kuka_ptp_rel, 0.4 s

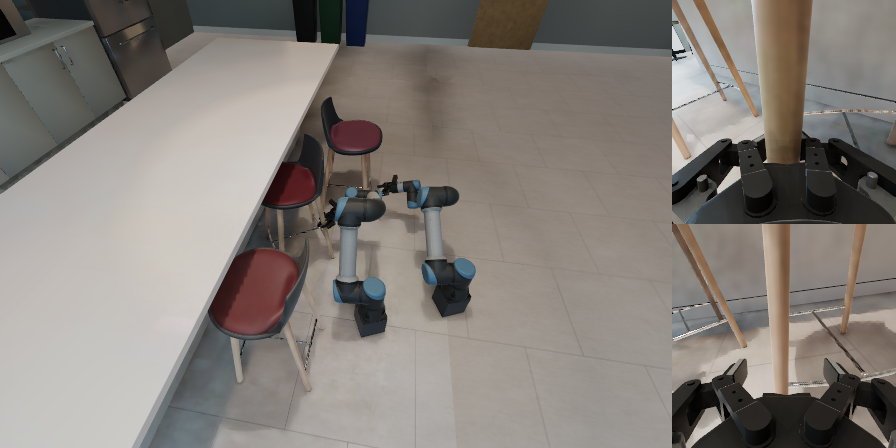R joints -192 -35 79 -172 -26 -44, 836 -67 271, 45 82 -35, 85 -51 -9, 84. L joints -198 -57 87 -60 -42 -150, 548 408 315, -34 88 -34, 94 31 -12, 15. Camera -834 661 1746, 68 -17 -71, -25 -97 0

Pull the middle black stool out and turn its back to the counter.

R: GRIP(84.7)
L: PTP_REL {A1 -0.42, A2 1.18, A3 -2.43, A4 0.41, A5 0.52, A6 0.50}
L: GRIP(14.6)
